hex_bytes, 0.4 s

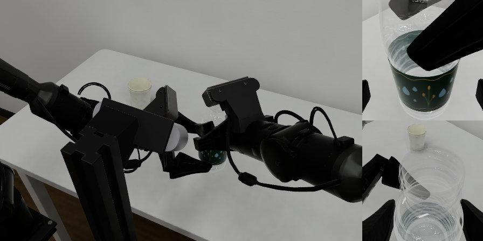R 64 404 427, -34 54 77, 91 0 41, 58. L 38 453 422, 92 38 10, 11 0 -99, 96. Camera 632, 0 67 74, 100 0 0

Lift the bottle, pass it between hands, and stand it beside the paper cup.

8008008008008008007337F980A8E58327EB8031EB
